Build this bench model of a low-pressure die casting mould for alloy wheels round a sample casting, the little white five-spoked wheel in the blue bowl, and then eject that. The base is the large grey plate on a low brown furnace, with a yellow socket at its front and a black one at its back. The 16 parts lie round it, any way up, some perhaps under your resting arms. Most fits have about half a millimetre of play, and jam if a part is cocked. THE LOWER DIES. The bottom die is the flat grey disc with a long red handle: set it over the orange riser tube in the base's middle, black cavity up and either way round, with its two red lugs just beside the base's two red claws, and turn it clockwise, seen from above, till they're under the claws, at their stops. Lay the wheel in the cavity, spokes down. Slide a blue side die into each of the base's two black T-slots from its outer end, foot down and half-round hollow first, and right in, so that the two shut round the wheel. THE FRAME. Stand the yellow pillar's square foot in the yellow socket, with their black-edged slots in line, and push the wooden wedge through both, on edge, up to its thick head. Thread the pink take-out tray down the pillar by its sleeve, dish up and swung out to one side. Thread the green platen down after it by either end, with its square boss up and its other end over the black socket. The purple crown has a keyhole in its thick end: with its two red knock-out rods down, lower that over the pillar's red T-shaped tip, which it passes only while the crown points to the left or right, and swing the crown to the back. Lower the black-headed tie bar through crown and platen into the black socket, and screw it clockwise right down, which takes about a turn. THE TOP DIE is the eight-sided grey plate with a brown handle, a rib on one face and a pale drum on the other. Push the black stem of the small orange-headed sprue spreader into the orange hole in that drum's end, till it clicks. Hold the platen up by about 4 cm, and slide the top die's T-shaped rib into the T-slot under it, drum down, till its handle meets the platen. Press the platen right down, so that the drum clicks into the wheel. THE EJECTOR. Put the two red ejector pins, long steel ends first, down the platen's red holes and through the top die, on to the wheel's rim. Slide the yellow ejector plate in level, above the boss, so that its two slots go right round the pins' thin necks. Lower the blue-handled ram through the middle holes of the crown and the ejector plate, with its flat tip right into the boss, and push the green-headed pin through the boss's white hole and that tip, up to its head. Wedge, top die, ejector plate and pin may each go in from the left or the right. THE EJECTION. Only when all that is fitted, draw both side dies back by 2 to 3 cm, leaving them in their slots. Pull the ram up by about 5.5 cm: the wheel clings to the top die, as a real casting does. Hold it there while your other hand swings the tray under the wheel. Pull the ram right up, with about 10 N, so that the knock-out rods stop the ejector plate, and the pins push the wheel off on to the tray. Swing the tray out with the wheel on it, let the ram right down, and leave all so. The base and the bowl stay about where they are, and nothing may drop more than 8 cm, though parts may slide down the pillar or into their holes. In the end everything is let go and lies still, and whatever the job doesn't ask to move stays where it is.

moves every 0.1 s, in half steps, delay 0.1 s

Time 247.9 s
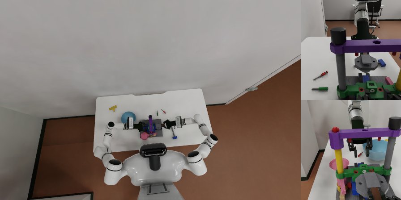C569 R529820307414550493493501600014e609750268 L493818304586550508509500400031e420762247

R499512494
R496506496
R498500496
R498498496
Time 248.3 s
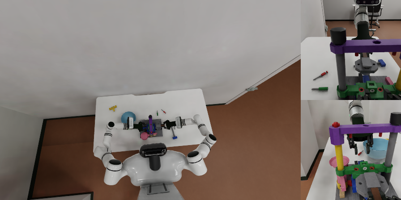C569 R529822307414550493493500600014e607752268 L493818304586550508509500400031e420762247

R498498496
R500498496
R500498496
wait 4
L516508502
L528514503
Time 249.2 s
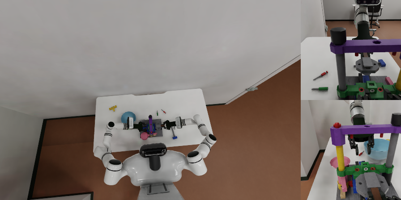C569 R529822307413550493492500600014e607752268 L494819304586550508509500400031e420762247

L524514500
L518512500
L518512500
L518512498
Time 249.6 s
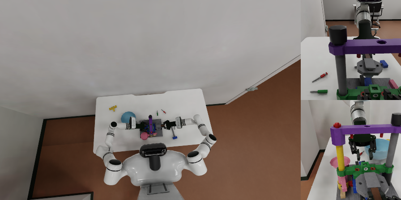C569 R529822307413550493492500600014e607752268 L499821305586550508509500400031e423763248

L512510499
L510510499
L512510499
L512510497
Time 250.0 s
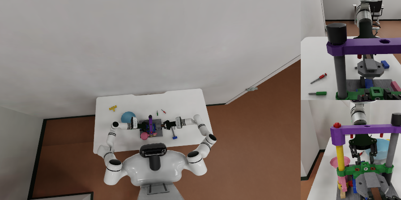C569 R529822307414550493492500600014e607752268 L501822305586550508509500400031e425764249

L512508499
L506506499
L502504498
L498504498
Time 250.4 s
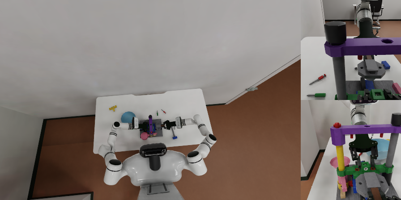C569 R529822307414550493492500600014e607752268 L503823305586550508509500400031e426764249

hold
hold
hold
L500502498502500502469
L500500498502500502469
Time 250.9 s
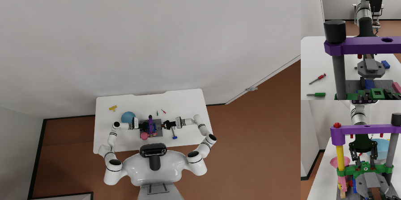C569 R529822307413550493492500600014e607752268 L503823305586550508509500400022e426764249

L498500502500500500479
L498500502500500500478
L500500502500500500478
hold
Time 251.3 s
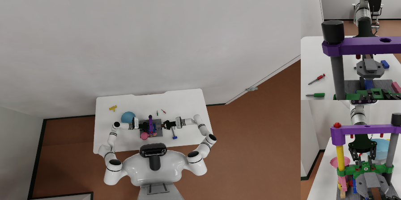C569 R529822307413550493492500600014e607752268 L503823305586550508509500400022e426764249

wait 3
R494500499 L500490502
R490500499500498500490 L500480502
R488502499 L498472500
R486502499 L498472500
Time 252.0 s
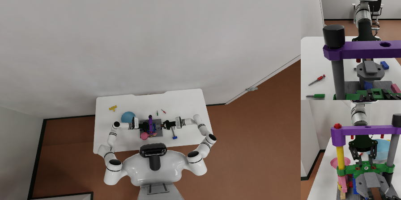C569 R528822307414550492491500600014e607752269 L503820305586550507509500400022e425764249

R490502499 L498484500
R492502499 L498488500
R490502499 L500484500
R488502497 L498484500
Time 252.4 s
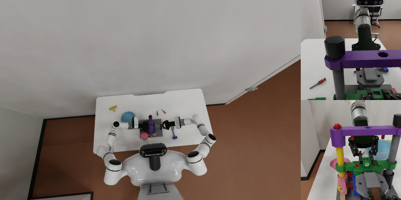C569 R526822306414550492491500600014e607752269 L503817305586550508509500400022e423763248

R492502497 L498490500
R494504499 L498490500
R492504499 L498486500
R490502499 L498484500
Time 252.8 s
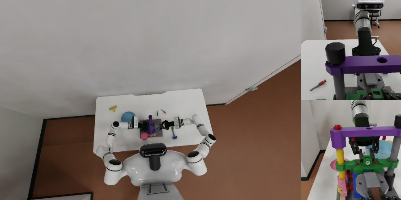C569 R525822306414550492491500600014e607752269 L503815305586550508509500400022e422763248

R492502497 L498490500
R496502498 L498496500
hold
hold
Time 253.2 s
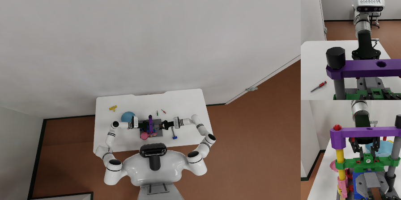C569 R524822306414550492491500600014e607752269 L503813305586550508509501400022e422763247

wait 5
R496498502
R492496501500500498490
R488496501
R490496501
R492498501
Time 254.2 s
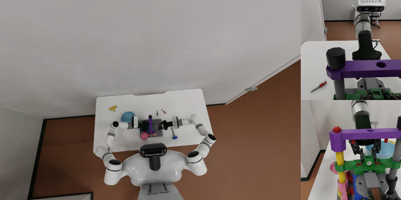C569 R522821306414550492491500600014e607752269 L503813305586550508509500400022e422763247

R490500501
R494500501
hold
hold
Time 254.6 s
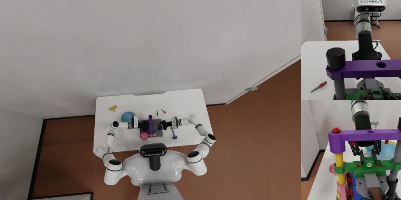C569 R521821306414550492491500600014e606752269 L503813305586550508509500400022e422763247

hold
R492500499
R484500498
R478500498
R478500498
